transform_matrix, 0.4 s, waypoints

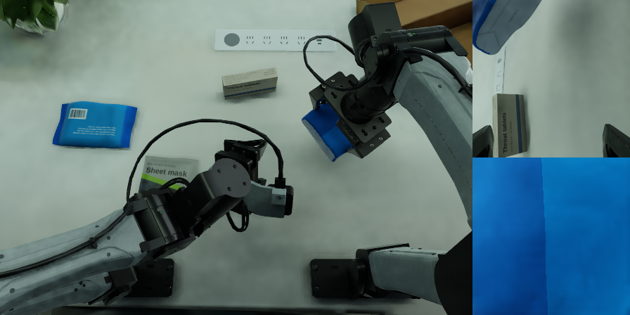R 261 -170 132, 6 14 -99, -80 -59 -13, 91. L 194 -33 120, 60 -57 -56, -69 -1 -73, 76. Camera 2 2 717, 32 1 -95, 0 -100 -1
right matrix: 0.602 -0.796 0.063 0.261 -0.795 -0.591 0.137 -0.170 -0.072 -0.133 -0.989 0.132; gripper: 0.091
left matrix: -0.407 -0.686 0.603 0.194 -0.822 -0.012 -0.569 -0.033 0.398 -0.727 -0.560 0.120; gripper: 0.076

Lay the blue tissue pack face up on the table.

right matrix: 0.629 -0.775 0.057 0.260 -0.772 -0.616 0.157 -0.169 -0.087 -0.142 -0.986 0.129; gripper: 0.050
left matrix: -0.749 -0.083 0.658 0.212 -0.662 0.135 -0.737 -0.100 -0.027 -0.987 -0.156 0.157
